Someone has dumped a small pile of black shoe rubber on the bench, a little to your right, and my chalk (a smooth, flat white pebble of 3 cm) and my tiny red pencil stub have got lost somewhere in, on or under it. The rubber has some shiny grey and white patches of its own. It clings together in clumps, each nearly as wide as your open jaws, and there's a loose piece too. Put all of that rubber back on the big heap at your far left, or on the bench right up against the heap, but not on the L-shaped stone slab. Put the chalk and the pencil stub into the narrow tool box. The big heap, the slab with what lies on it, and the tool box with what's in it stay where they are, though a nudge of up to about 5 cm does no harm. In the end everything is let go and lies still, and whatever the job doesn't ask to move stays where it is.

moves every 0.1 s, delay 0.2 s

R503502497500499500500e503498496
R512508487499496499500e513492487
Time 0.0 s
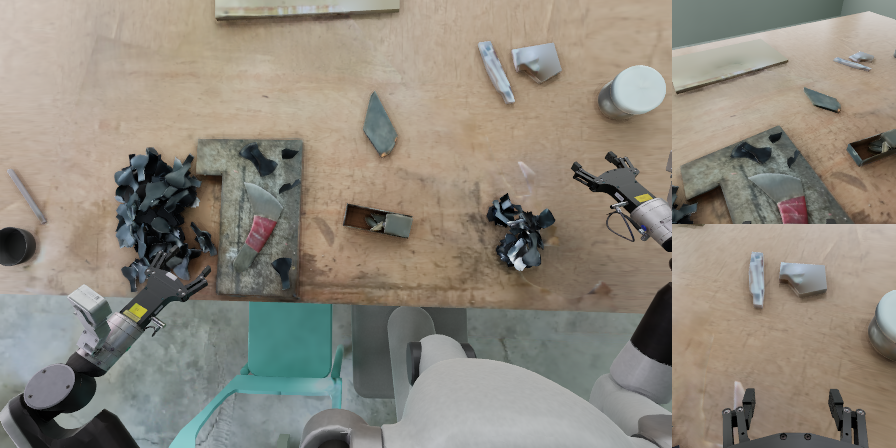C586 R629687293474558577596504529070e638675167 L420653240542558570586499450070e438618130

R525516473497493498500e525483475
R535518461495490496500e535473467
R539515452494486495500e541463464
R538506448494482494500e544453466
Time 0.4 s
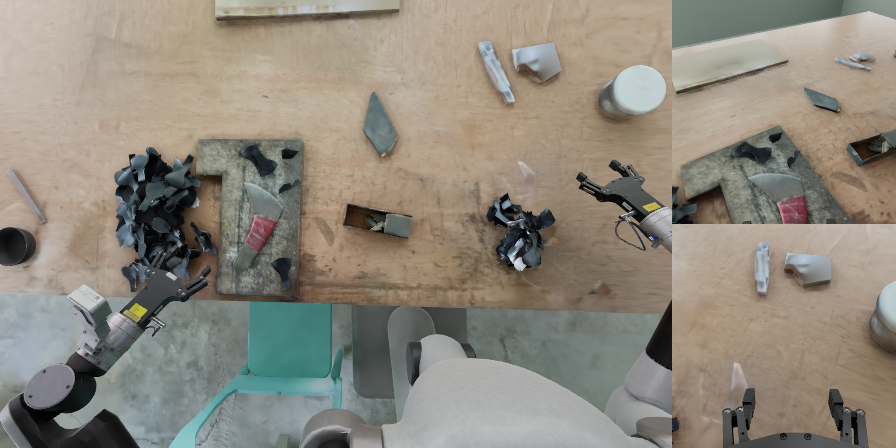C586 R636690284466559573592503539070e645669160 L420653240542558570586499450070e438618130

R533498447494479494500e543446472
R524491450494477494500e539444481
R516487455494477494500e534446490
R508486463494479495500e527453497
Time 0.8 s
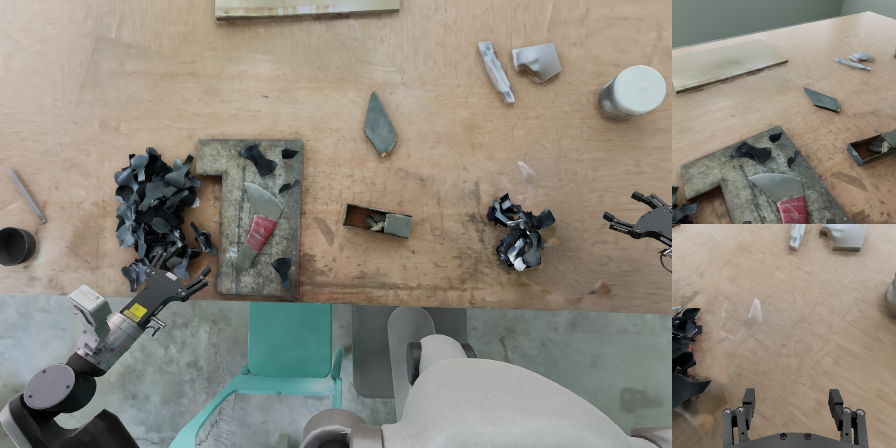C586 R647688264450566557576501565070e661651150 L420653240542558570586499450070e438618130

R503488473495483496500e520464502
R501493484497489498500e512478504
R501498494498495499500e505490502
hold
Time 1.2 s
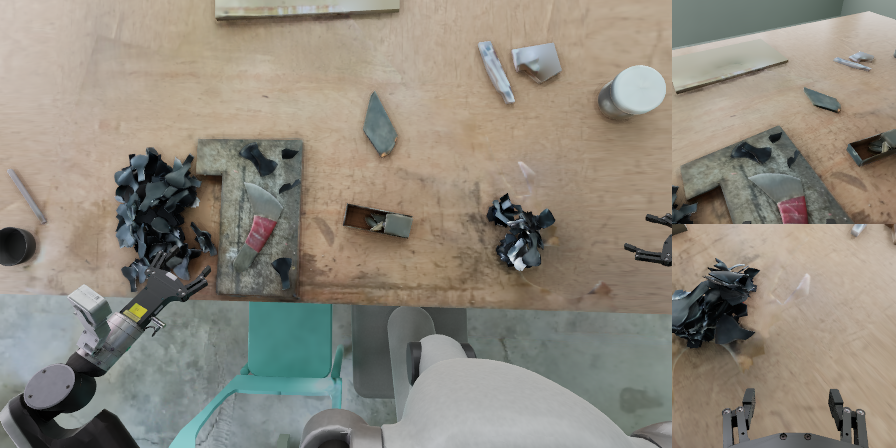C586 R649683252441571539557502582070e669637149 L420653240542558570586499450070e438618130

hold
hold
hold
L501501500e500501500
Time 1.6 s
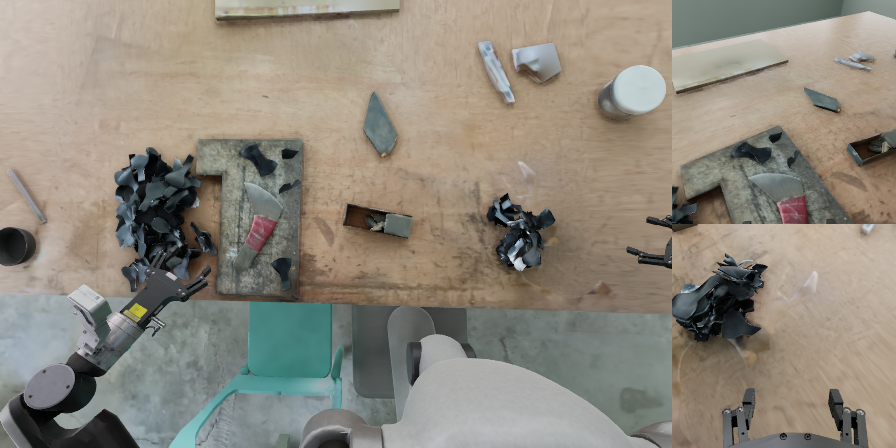C586 R649683252441571538556502583070e671635149 L420653240542558570586499449070e438619130

L504505501499500499500e500504501
L509511503499501497500e500508502
L514515505499502496500e500512504
L519519507498502495500e500516506
L525521509497503493500e499520508
L531523512497504493500e499523510
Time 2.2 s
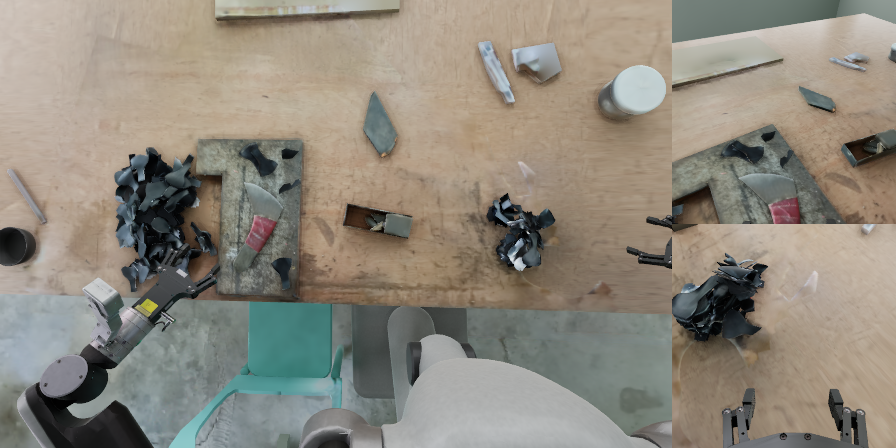C586 R649683252441571538556503583070e671635149 L425659241546558567585493448070e438623132

L538524514498506492500e499525513
L543524516498507492500e499526516
L548523518497508492500e499527519
L554519520497510493500e499528523
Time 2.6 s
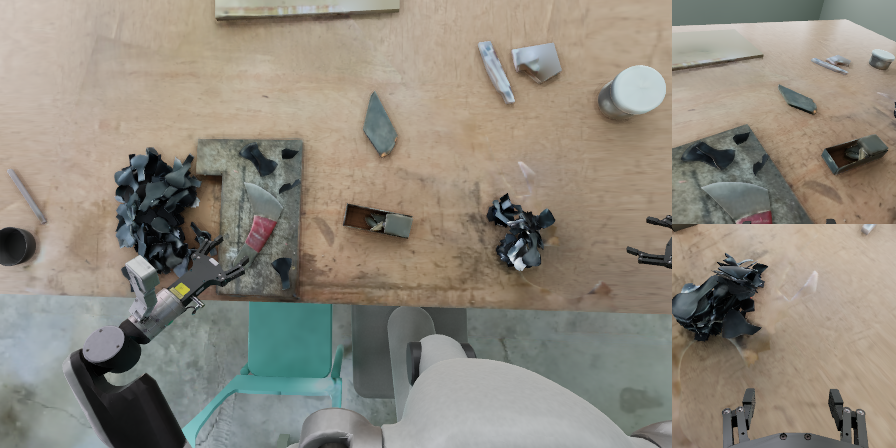C586 R649683252441571538556503583070e671635149 L439670246557556561580481443070e438632137

L559516520497511494500e499527526
L563512520498512494500e500526529
L565509519498514496500e500525532
L566506517498515497500e500523536
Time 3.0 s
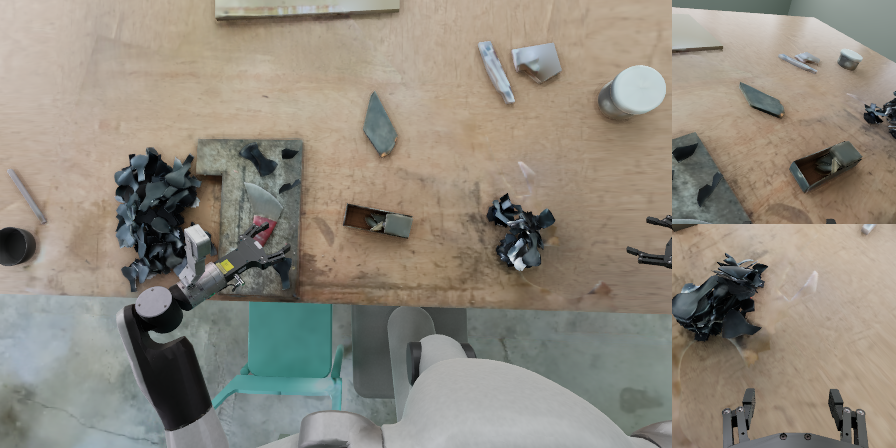C586 R649683252441571538556503583070e671635149 L462678253570553548569470434070e438643146

L567501515499516499500e500520537
L565499512499516501500e500516539
L563496509500516502500e500513540
L560494505501516504500e500509541
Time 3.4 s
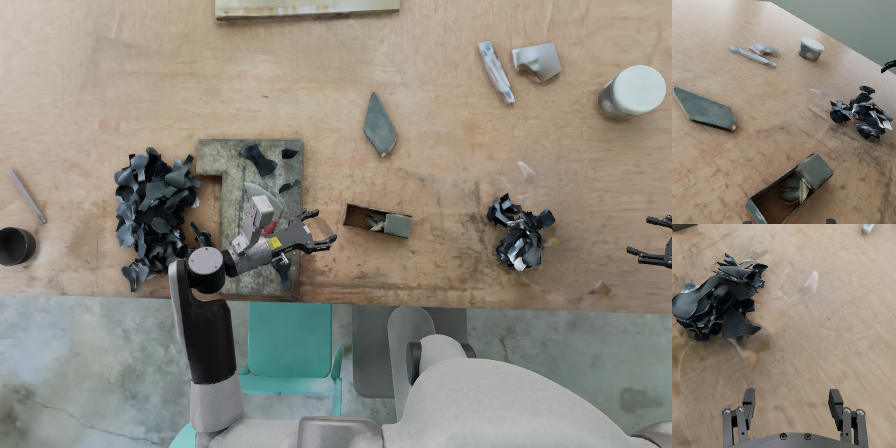C586 R649683252441571538556503583070e671635149 L489681259579553530553466422070e439651160

L555494502502516506500e500506541
L549494500502516508500e500502541
L544495498503515509500e500499541
L538495496504514509500e500495538
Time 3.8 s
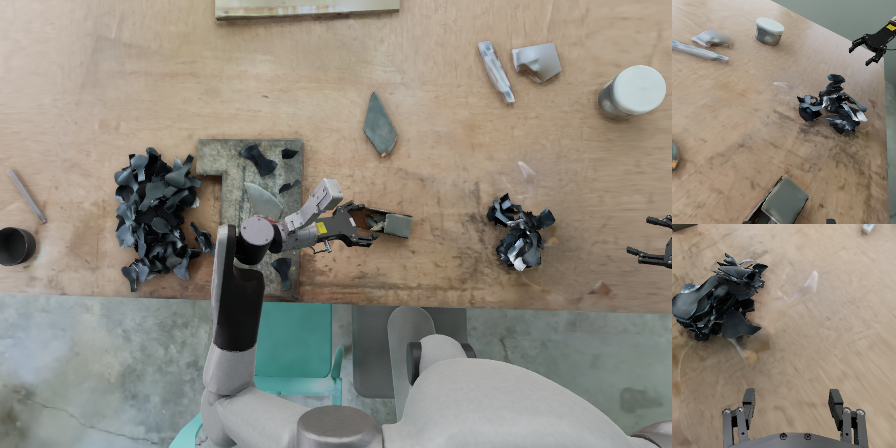C586 R649683252441571538556503583070e671635149 L512680259579560512537470412070e439654176

L532497495504512510500e500493536
L526498495504511511500e500490534
L521498495504510512500e500489532
L515499496504509511500e500488529
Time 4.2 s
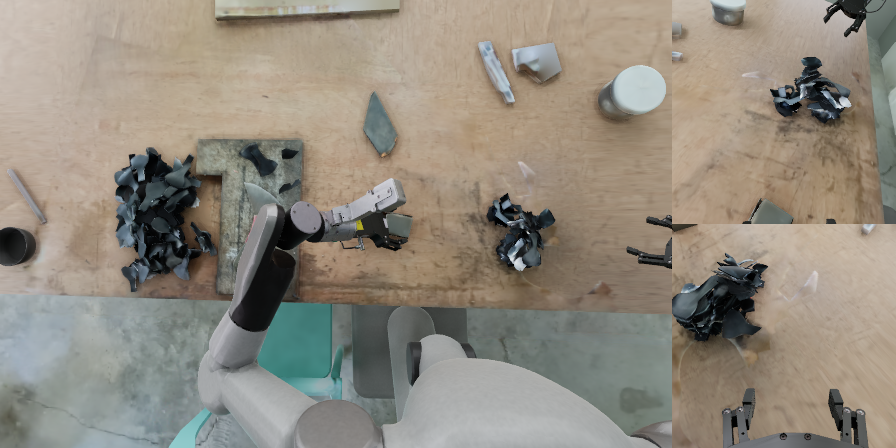C586 R649683252441571538556503583070e671635149 L525680257571570502524478406070e439652190

L512500496505508510500e500487524
L508501497505506510500e500487521
L505501498504505509500e500488518
L502501499503504507500e500489515
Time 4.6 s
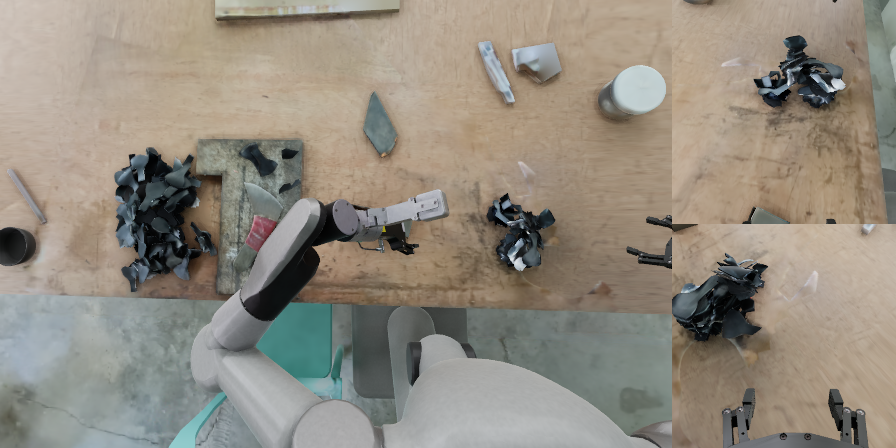C586 R649683252441571538556503583070e671635149 L530680255561579499517485403070e439648200

L501500499503503506500e500491511
L500500500503502505500e500493508
L500500499501501503500e500496505
Le500498502
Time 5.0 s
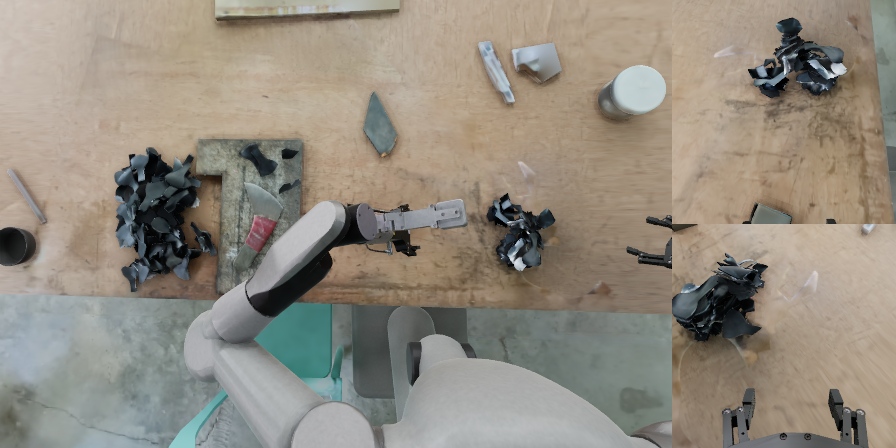C586 R649683252441571538556503583070e671635149 L531681255552585500513492401070e439644206

hold
hold
hold
hold
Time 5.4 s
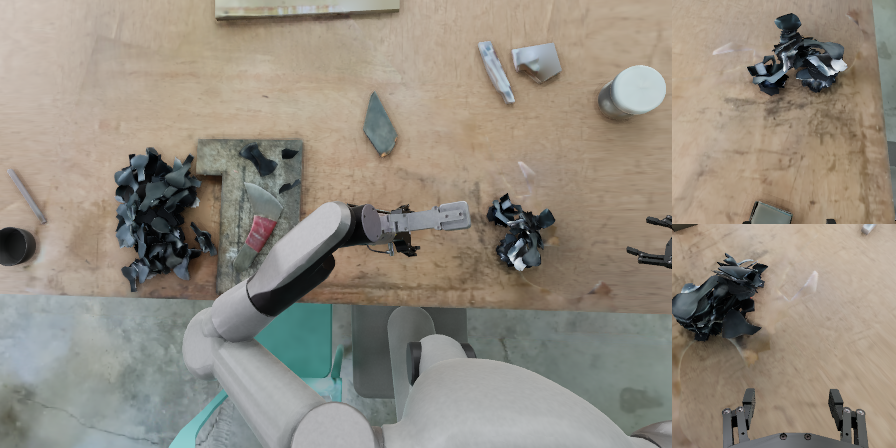C586 R649683252441571538556503583070e671635149 L531681254551586500513492401070e440643208

L505499501501502499500e502501503
L518496504503507497500e509502512
L538492507506514495500e518502525
L556487507509520494500e529500538
L569483503512526494500e538494547
L578481498515531495500e547485553
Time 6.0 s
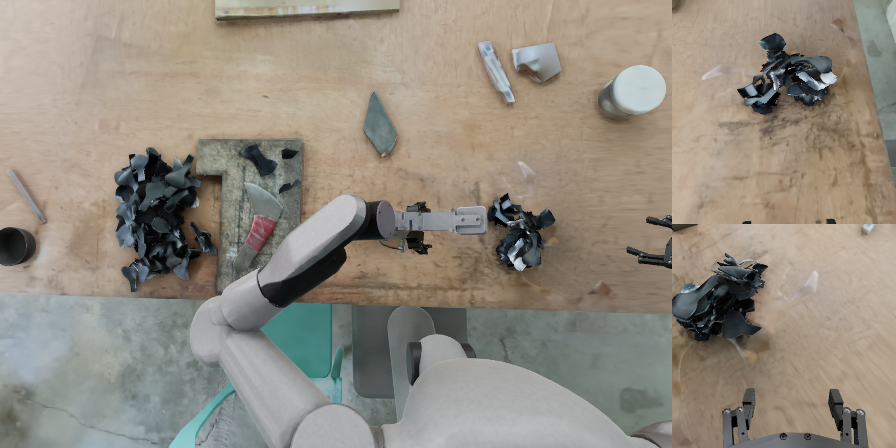C586 R649683252441571538556503583070e671635149 L544678256556583496495499400070e447642216

L581482491518535498500e555474555
L578485484520538501500e561462553
L570492481522539505500e565452546
L558501481523538509500e566444536
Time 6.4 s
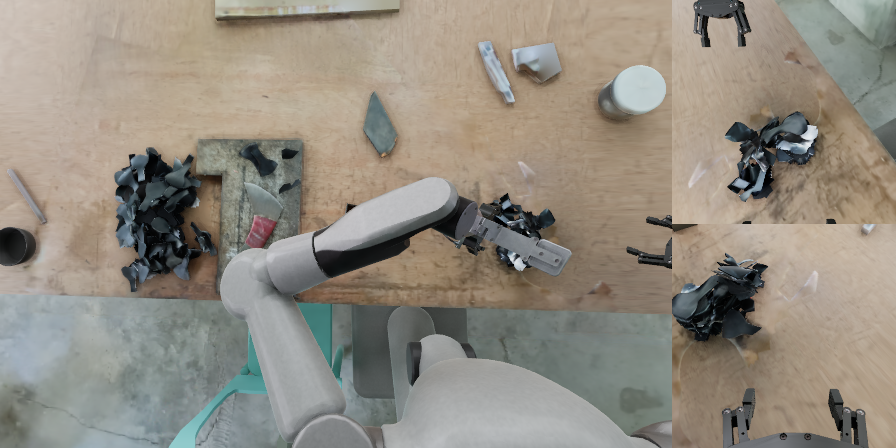C586 R649683252441571538556503583070e671635149 L576672253555583488448523418070e467633236

L544508484523535512500e565441524
L530513492522532514500e560442512
L518514499521527514500e554448503
L509513505518521513500e544456497
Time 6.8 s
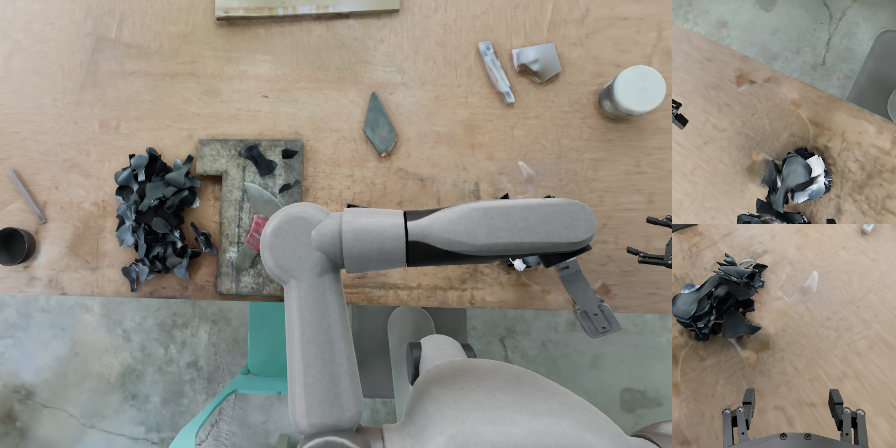C586 R649683252441571538556503583070e671635149 L595675246536593492412531464070e491613247

L504510508514516511500e534467494
L502505507509509507500e521481495
L502501503504503503500e509493498
hold
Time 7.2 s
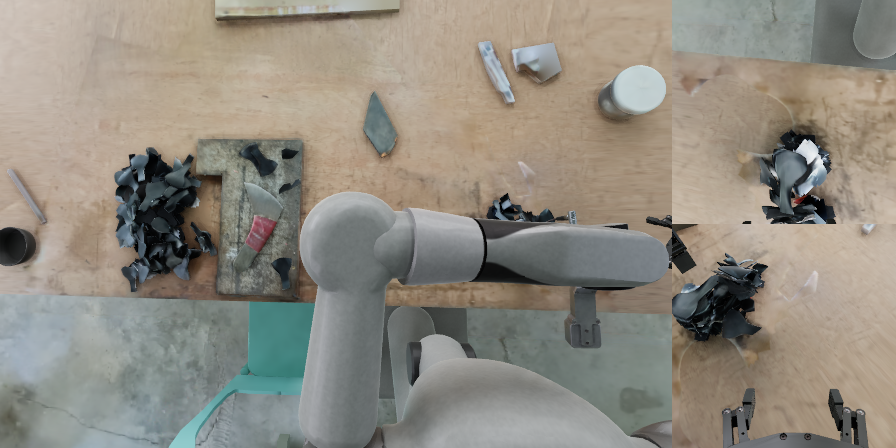C586 R649683252441571538556503583070e671635149 L597679248520598504403521491070e505599247

hold
hold
hold
L501506500500500500461
L502512501500500500461
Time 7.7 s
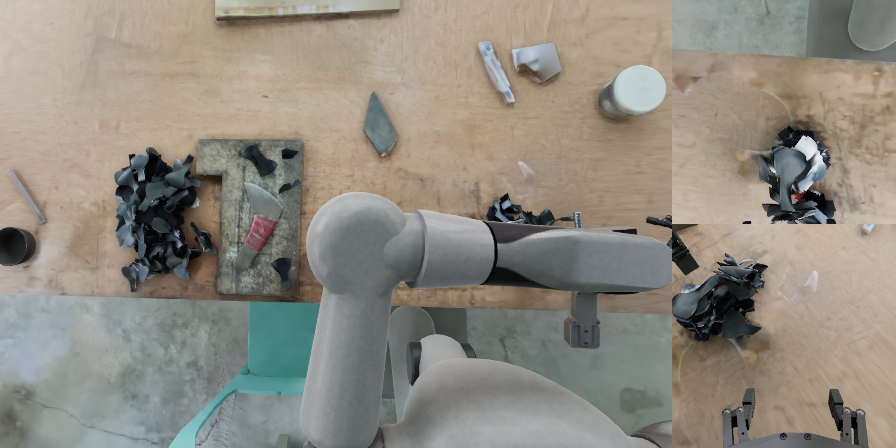C586 R649683252441571538556503583070e671635149 L597679248520598505402520492070e507598246

L503516500499500500473
L503515499499500500492
L503515499e505502499
L503515499e505502499
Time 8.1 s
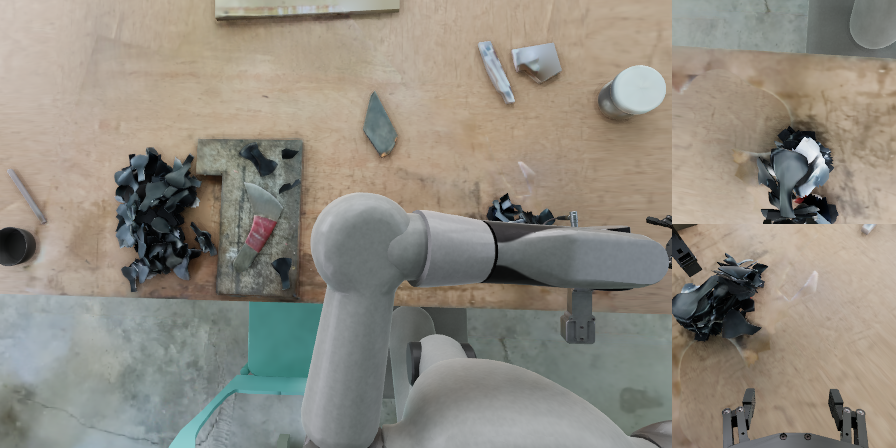C586 R649683252441571538556503583070e671635149 L598684249520598505402520492032e508600246

L503514500
L503514500
L502513498
L502510498
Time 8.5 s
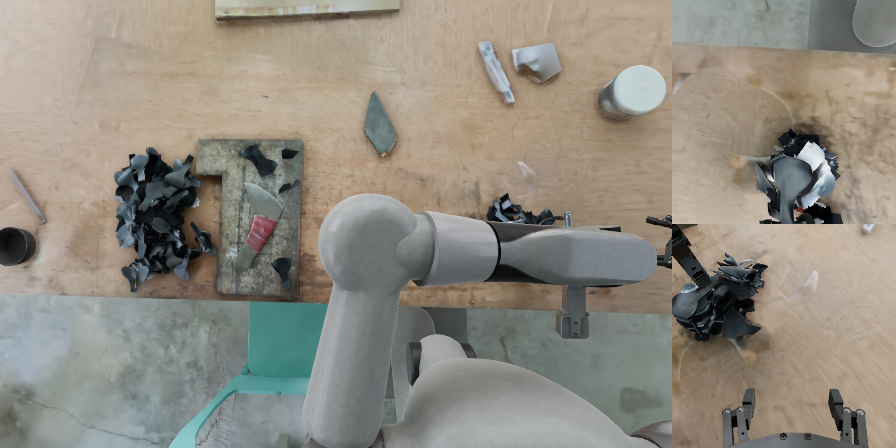C586 R649683252441571538556503583070e671635149 L599690250520598506402520492032e510603246

L503509498
L503509497
L502507497499500499487
L502504496499500499487
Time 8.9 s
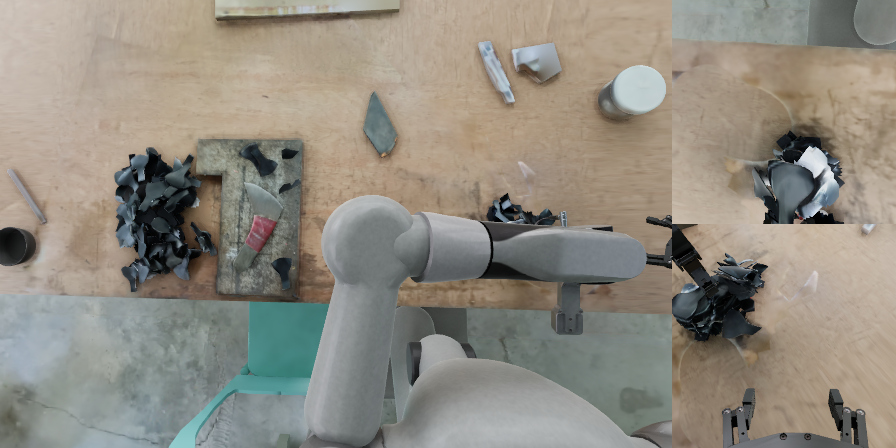C586 R649683252441571538556503583070e671635149 L600693250519598506402520492032e510609246

L501502498499500500473
L501502498499501500480
L501501497499501499491
L501501498500500499495
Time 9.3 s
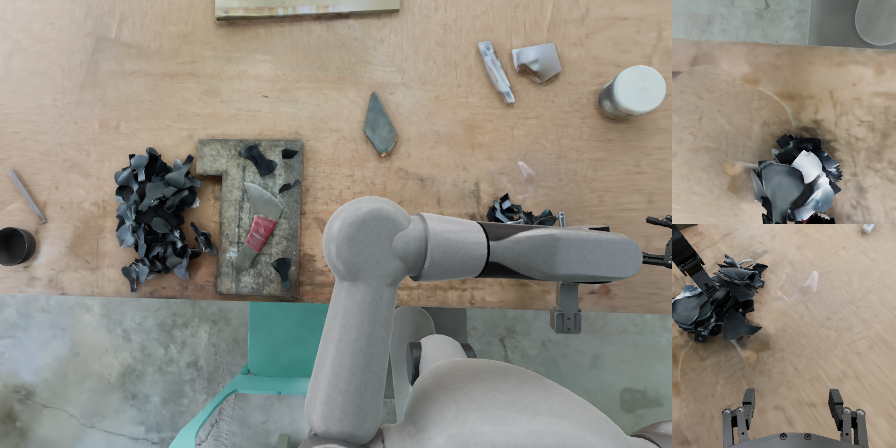C586 R649683252441571538556503583070e671635149 L600694250520598505402520492006e510611246

L500495498
L499489498
L498485500e498484501
L498484502e498481500
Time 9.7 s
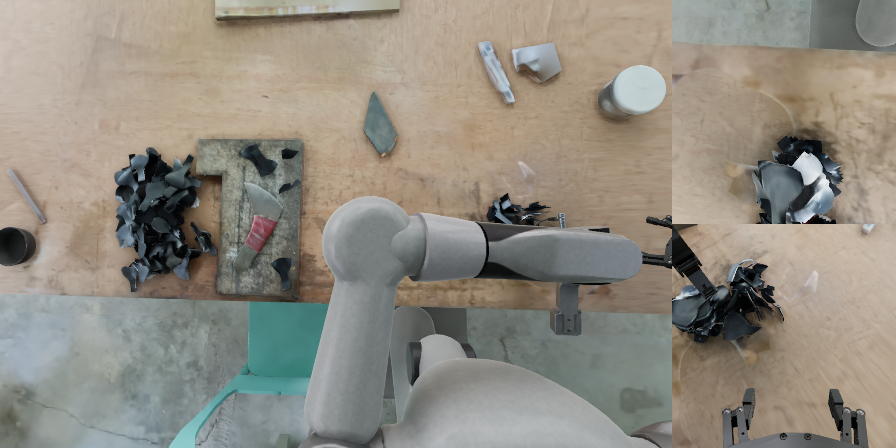C586 R649683252441571538556503583070e671635149 L600693249520598505402521492006e510610246

L497484504
L497484503
L498487502
L498487502
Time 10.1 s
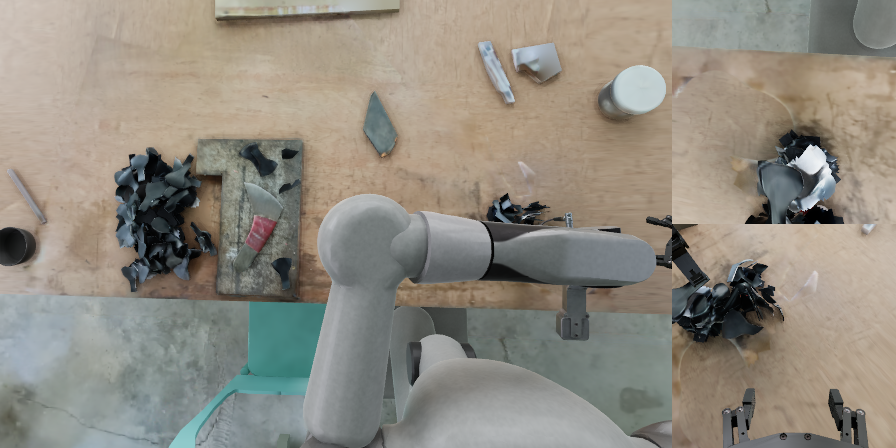C586 R649683252441571538556503583070e671635149 L599687249520598505402521492006e509604246

L498486501e499482499
L498484501e500478498
L497484503
L498484502
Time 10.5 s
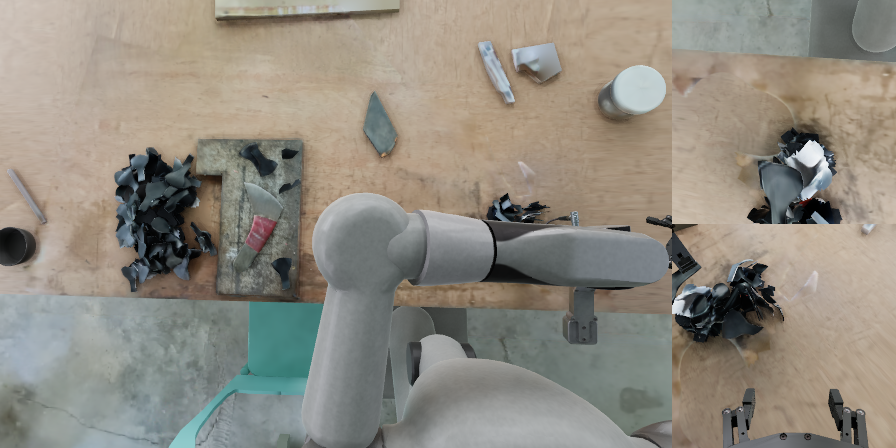C586 R649683252441571538556503583070e671635149 L599681249520598505403521491005e508600246

L498484502
L498487501
L499493501e500487497
L500497501e502489498
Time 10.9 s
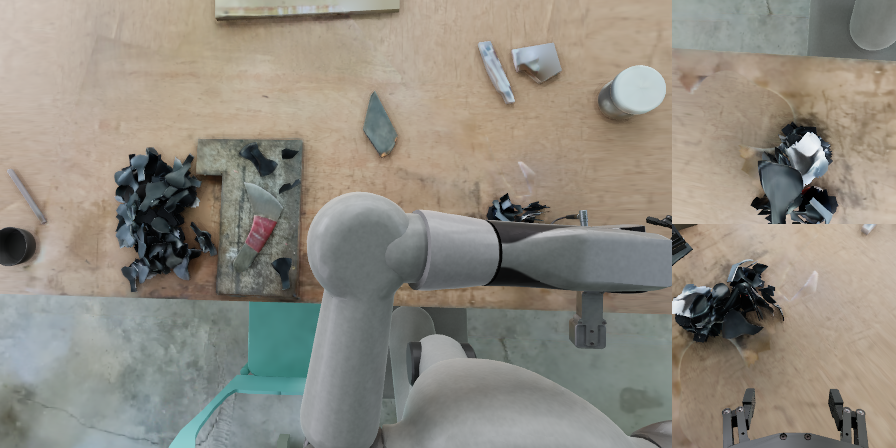C586 R649683252441571538556503583070e671635149 L598676249520598505403521492005e507595246

L499499502
hold
hold
hold
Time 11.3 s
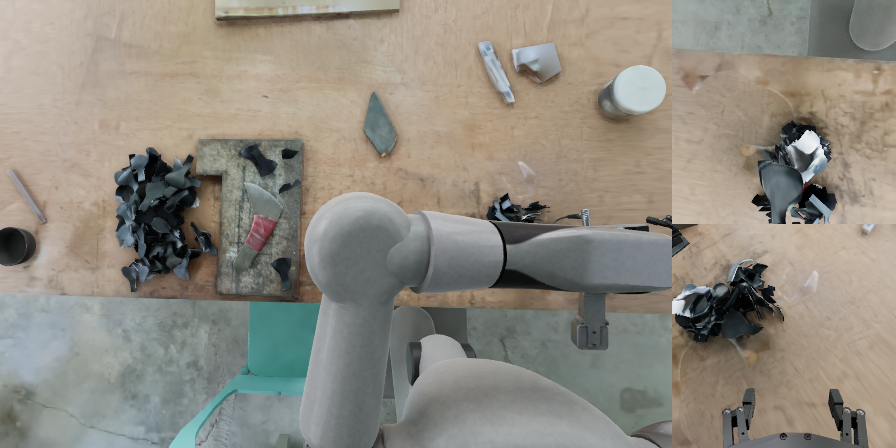C586 R649683252441571538556503583070e671635149 L598675249520598505403521492005e507593245

hold
L499499505500499500496e499500500
L493497516500495500496e493500501
L485495531500489499496e484500503
L476494546501484498496e475501503
L465493558501479497496e467502503
L452492569501475497496e460503502
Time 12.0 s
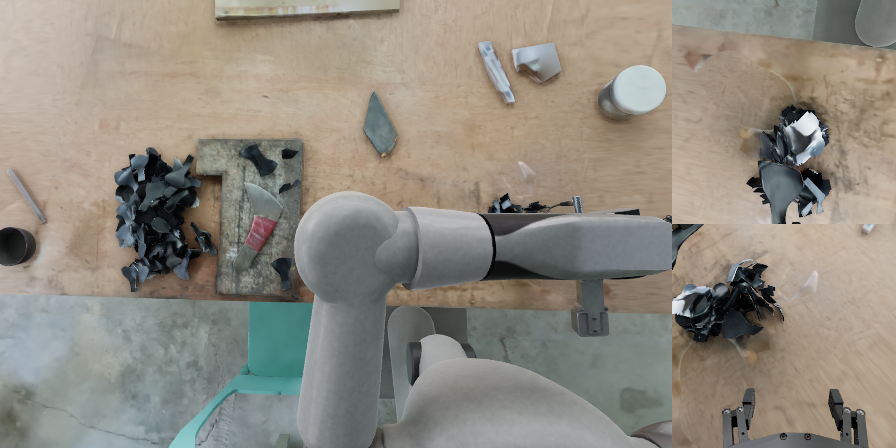C586 R649683252441571538556503583070e671635149 L593673260521597509405523480005e501593246

L438492576501471496496e454504500
L422493578500467496496e449505496
L406495577500464496496e445507492
L390497572500462497496e443508487
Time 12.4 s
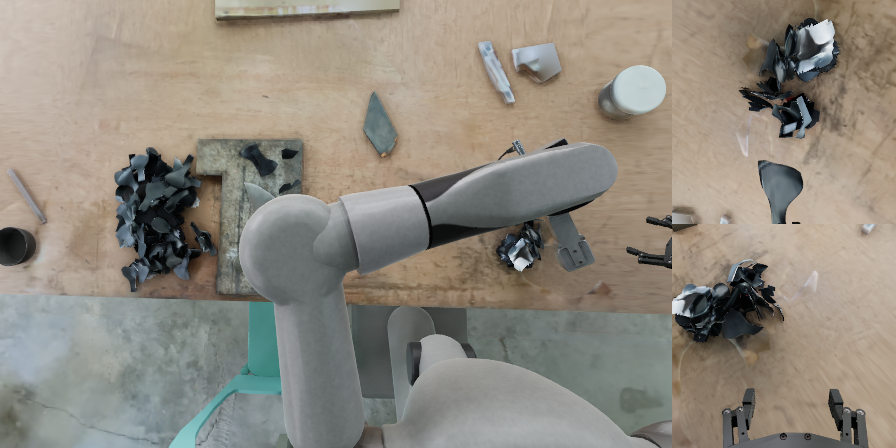C586 R649683252441571538556503583070e671635149 L569670290521596519422528445005e483594245

L373500563500460497496e441509481
L360503551499458497496e440510474
L349506535499457498496e442511468
L342509516498456498496e445511462
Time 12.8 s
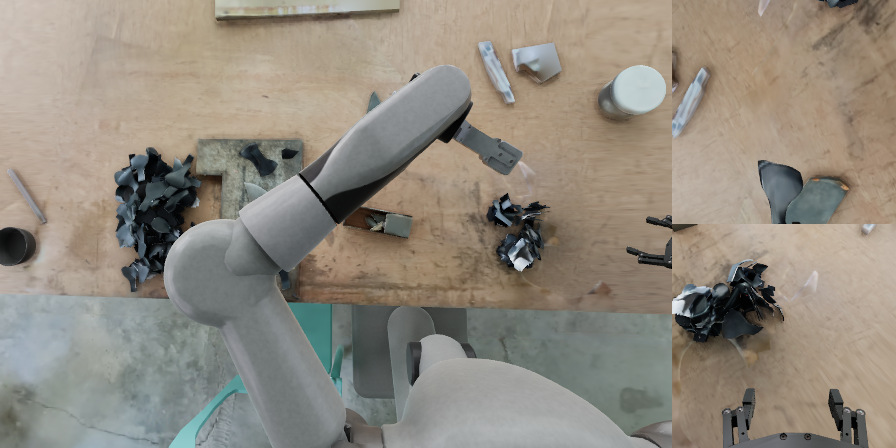C586 R649683252441571538556503583070e671635149 L519668316512595529465531412005e460597237

L339512495498456498496e448511457
L340515475498457498496e452511452
L346516457497458499496e458510449
L355516441497459499497e465510448
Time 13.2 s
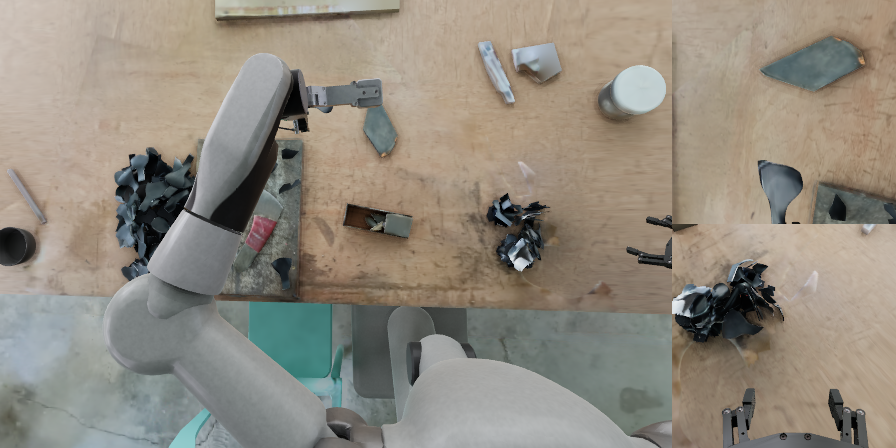C586 R649683252441571538556503583070e671635149 L455672316495596529524529408005e439602221

L368517428497461499497e471509446
L382517418497462499497e476508447
L398515413497465499497e482507449
L415513412497469499497e487506453
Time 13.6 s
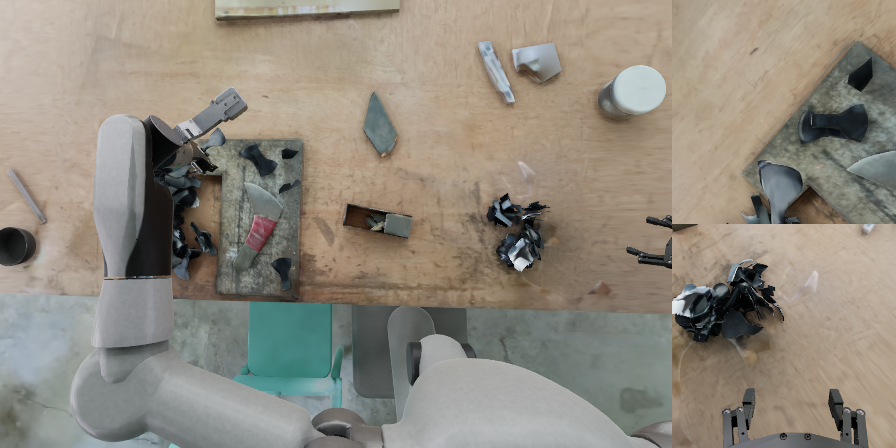C586 R649683252441571538556503583070e671635149 L400678289482597519571526434004e427605201

L431512416497473499497e491505458
L446510425497477499497e495504464
L460507437498481500497e497503471
L474505453498486500497e498502478
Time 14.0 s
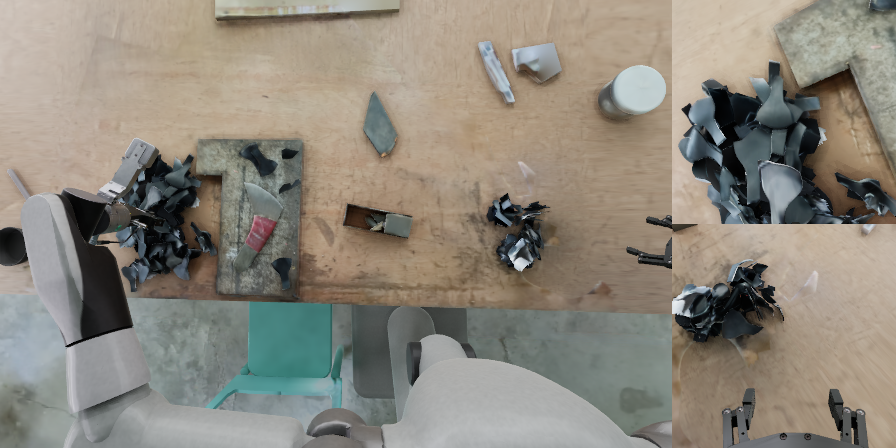C586 R649683252441571538556503583070e671635149 L371683256478597507591523466004e422607184

L485504472499492500497e499501488
L494502489e500500495
L499501497
hold
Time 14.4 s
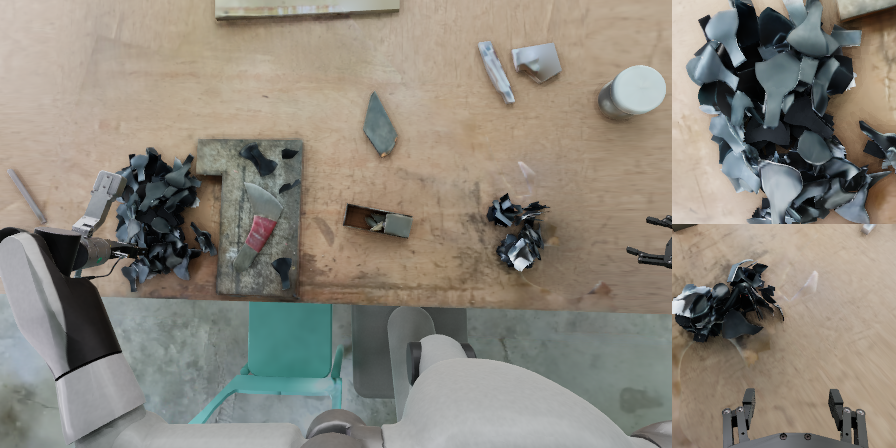C586 R649683252441571538556503583070e671635149 L364684244477597503595523477004e422608177

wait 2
L500506500500507500497
L500512500499514500497
L500511497499511499497
L500511497499511499500
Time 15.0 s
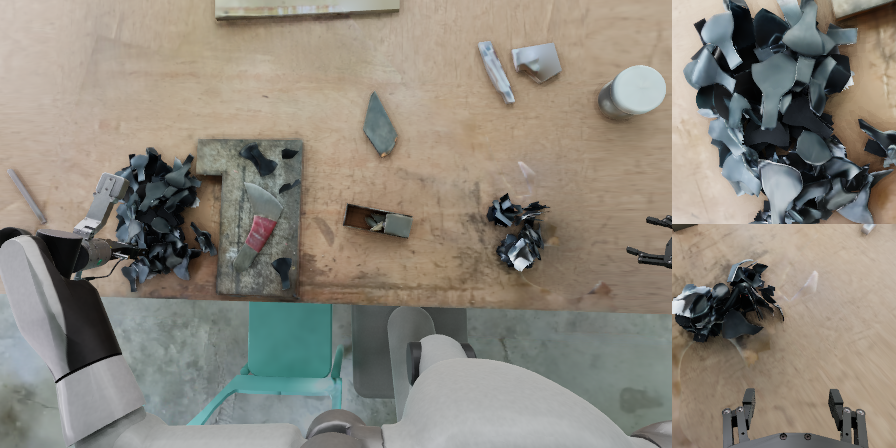C586 R649683252441571538556503583070e671635149 L364686244478597505592523468000e422608177

L499514498499514500500
L499512497499510500500
L500500500500500500500
L500500500500500500500
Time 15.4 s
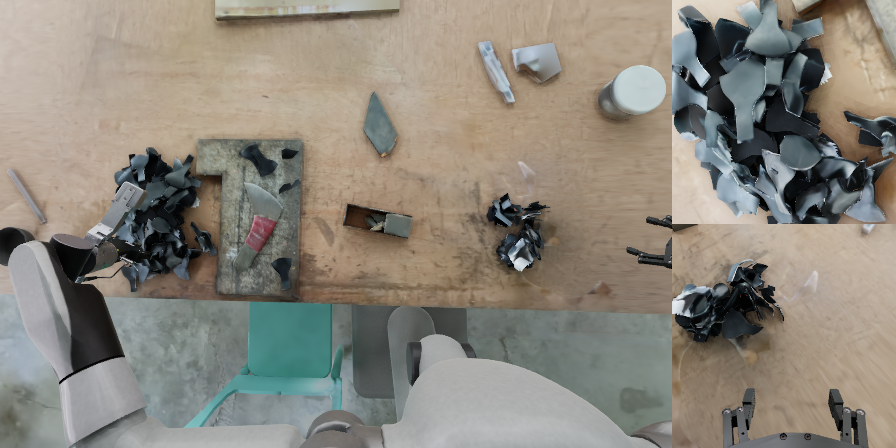C586 R649683252441571538556503583070e671635149 L364691244480598508585522453000e422608176

L501501501
hold
hold
hold
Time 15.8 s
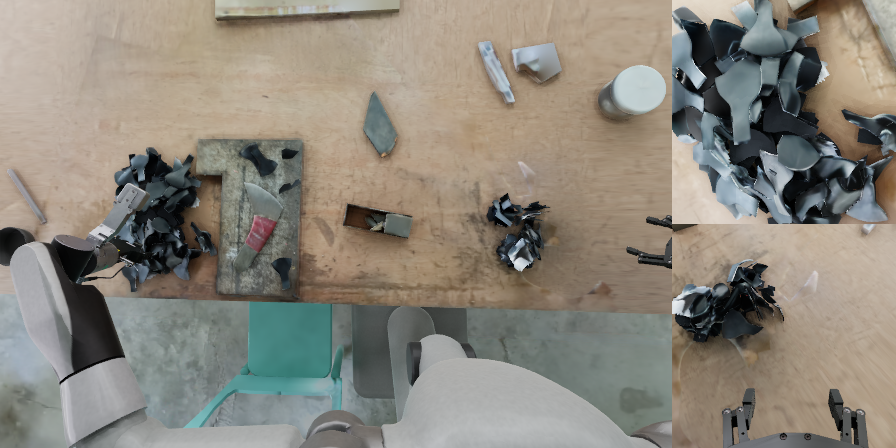C586 R649683252441571538556503583070e671635149 L364690244479597509586522453000e422608176

hold
L501498500500500500535
L501495500500500500535
L501493501500500500540
L501493501500500500540
L502493501501500500531
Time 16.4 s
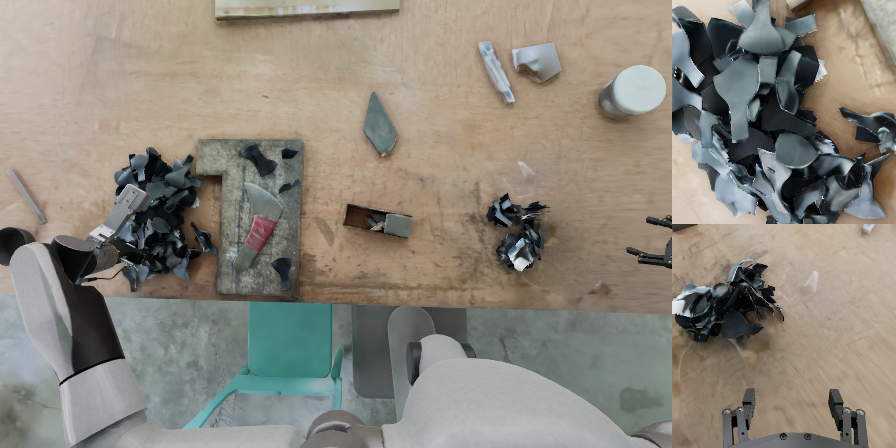C586 R649683252441571538556503583070e671635149 L364690243479598508585522453038e422608175

L502493501501500500517
L501495501500500500505
L501498502
L500499502
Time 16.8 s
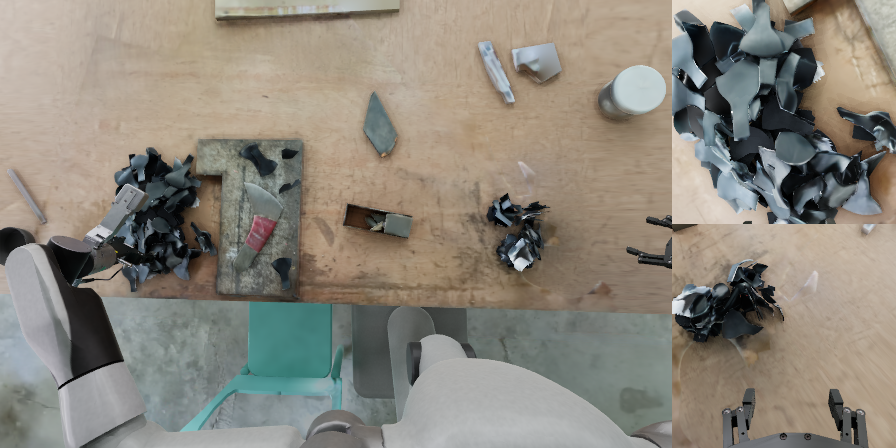C586 R649683252441571538556503583070e671635149 L365688243479598508585522453069e422608174

L500499502
L500499502
L501499502
L501499502
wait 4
L501500503e500500501
L505499513502501500500e500500504
L512500526505503499500e500500507
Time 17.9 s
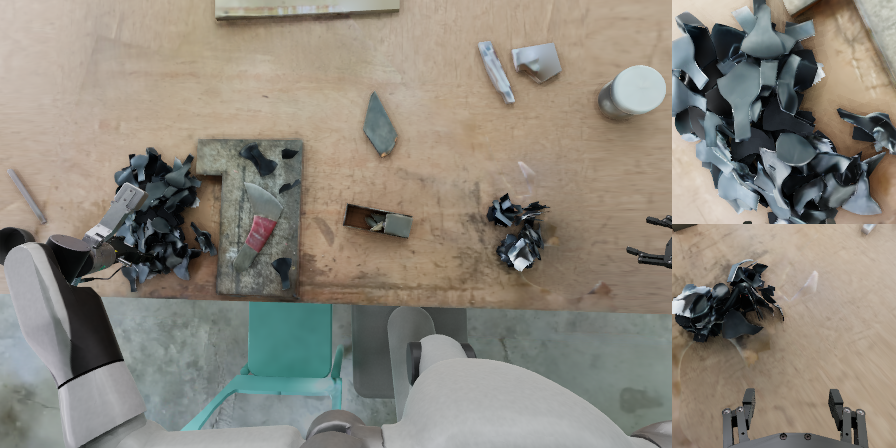C586 R649683252441571538556503583070e671635149 L365687244479597508585522453069e422608175

L520499539507506499500e500500511
L528499551509508499500e501500516
L537498562511509498500e501500520
L547497568511509498500e502500524
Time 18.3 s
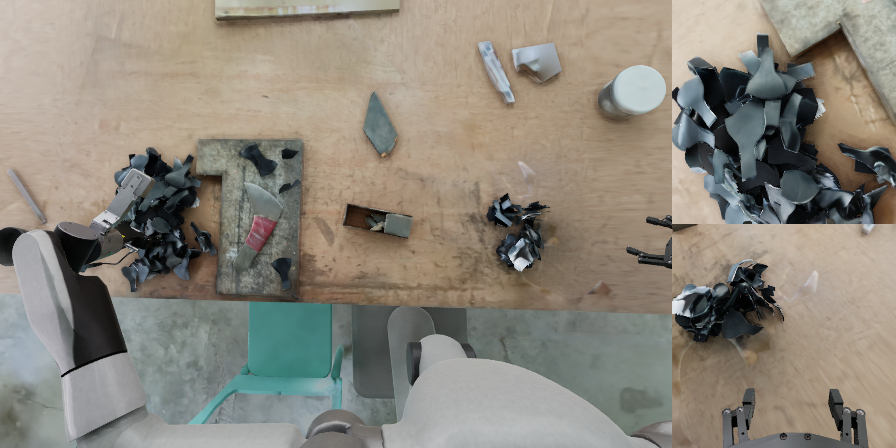C586 R649683252441571538556503583070e671635149 L372686260482596520582526450069e422608180

L557495573512510497500e504500528
L568494576514510495500e505500530
L578493576514510494500e507501532
L589493573513510493500e509502535
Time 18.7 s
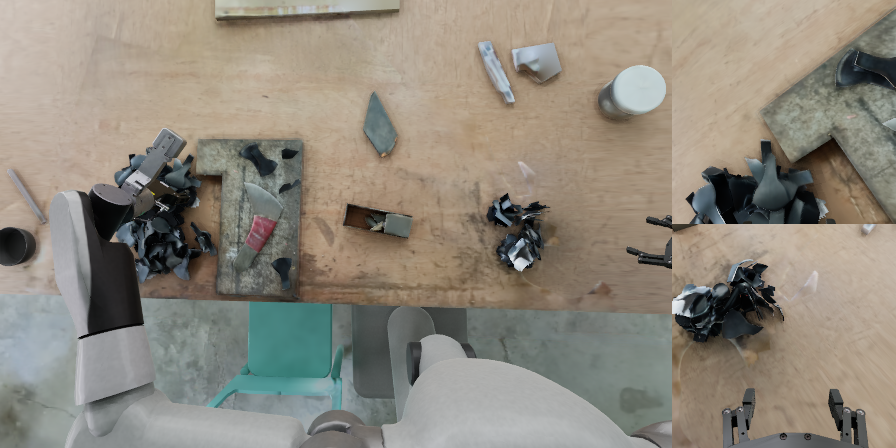C586 R649683252441571538556503583070e671635149 L395684290490591540577532445069e424608190

L599491569513509491500e512502536
L607491561512508489500e514502537
L613491551510508488500e517502537
L617492541508507488500e520503537
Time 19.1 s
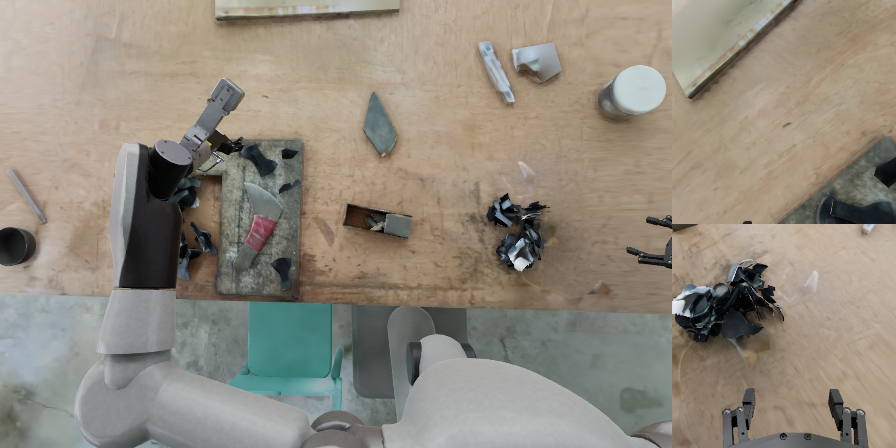C586 R649683252441571538556503583070e671635149 L434679320507581558575534443069e428609204

L620493530506506487500e523504537
L622495518504505486500e525505536
L621497506501504487500e528505535
L619501493498504488500e531506534
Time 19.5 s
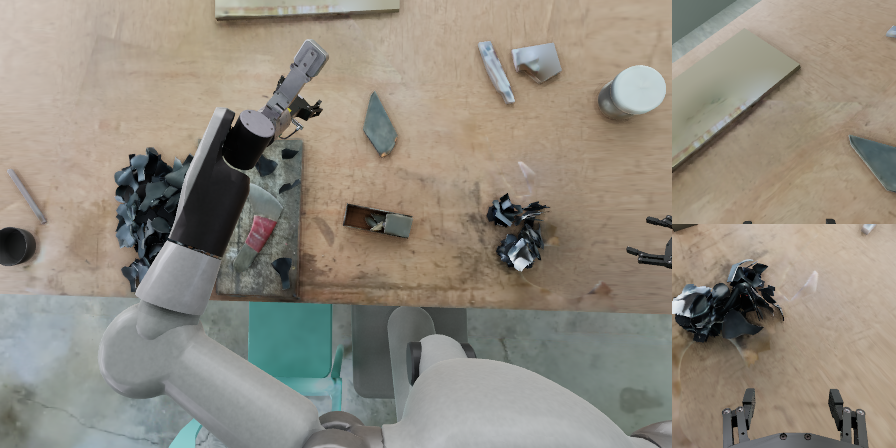C586 R649683252441571538556503583070e671635149 L482675334527571565577525441069e437610219

L616504481495504489500e533506532
L609507469493503490500e534507529
L603509459491503492500e536507526
L596512449489504495500e537507524
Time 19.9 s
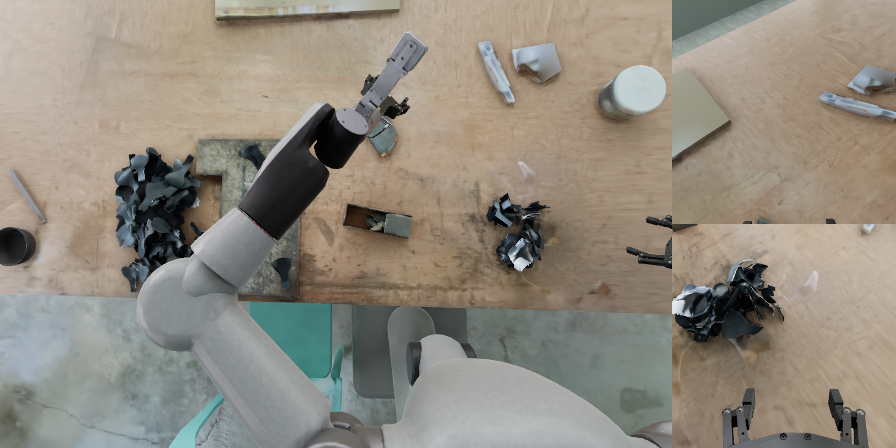C586 R649683252441571538556503583070e671635149 L529675328540569560578508438069e450612232

L588513441488505497500e538507522
L578514434487505499500e538506518
L568515430487505501500e538506515
L559513427488506503500e537506513
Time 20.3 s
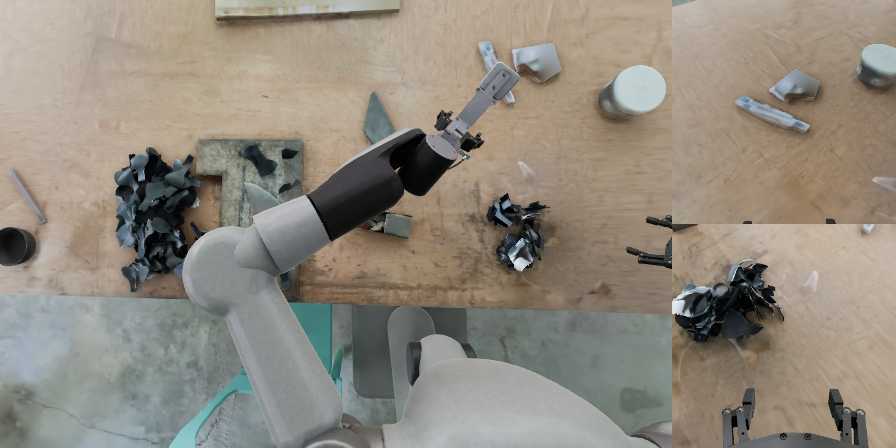C586 R649683252441571538556503583070e671635149 L565680305546576546576493435069e465614241

L549512426488507505500e535506510
L540510427489508506500e534506508
L531509430490508506500e531506506
L524508434491508506500e528505504
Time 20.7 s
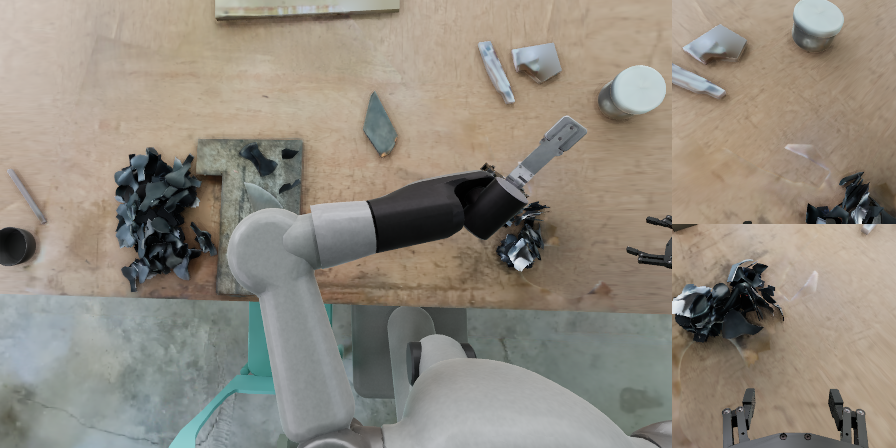C586 R649683252441571538556503583070e671635149 L585685276544586528571486431069e479616246

L517506440492507506500e526504503
L512504447493507506500e523503501
L508503456495506506500e519503501
L504502465497505505500e515503500
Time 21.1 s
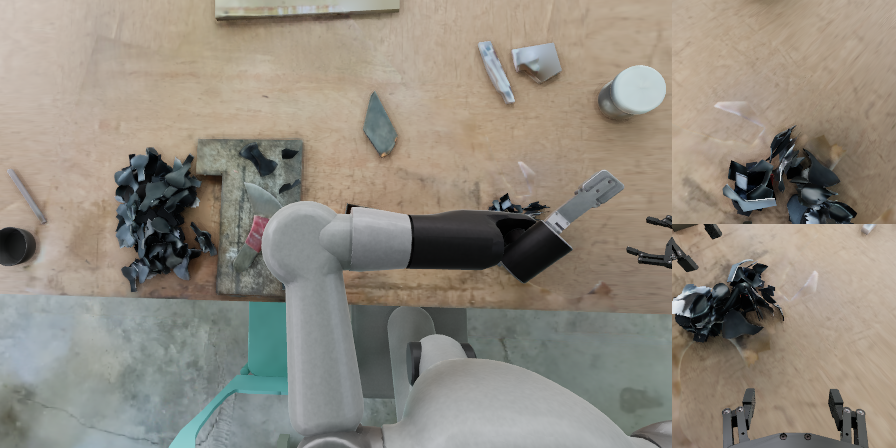C586 R649683252441571538556503583070e671635149 L592687253539591515566484426069e488617247

L503501474497504503500e510502500
L501501486498502502500e505502500
L500501495e502501500
L500501498
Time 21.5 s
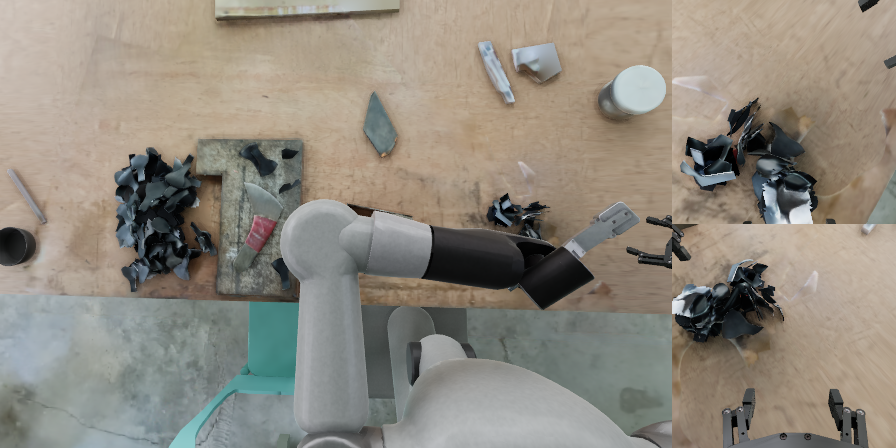C586 R649683252441571538556503583070e671635149 L593687241534594508562484423069e494618247

hold
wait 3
L502507500
L504512501
L505515501
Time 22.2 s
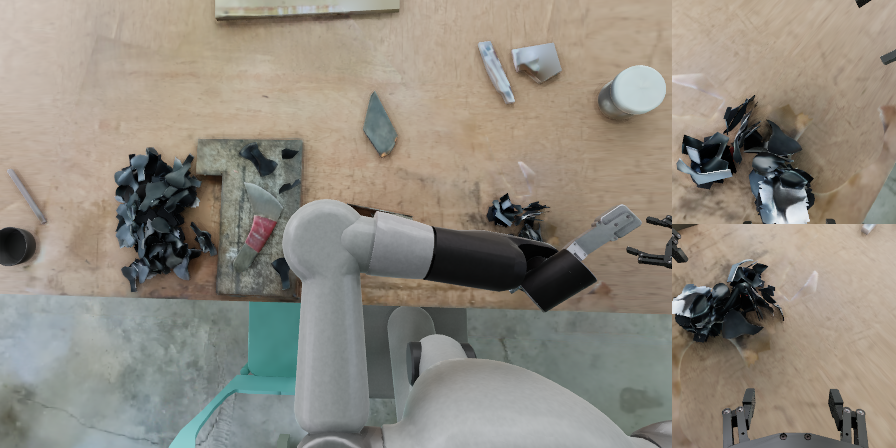C586 R649683252441571538556503583070e671635149 L594688240533594508562485423069e495619247

L505514501e503518496
L505514501e503520496
L504510499
L504510500
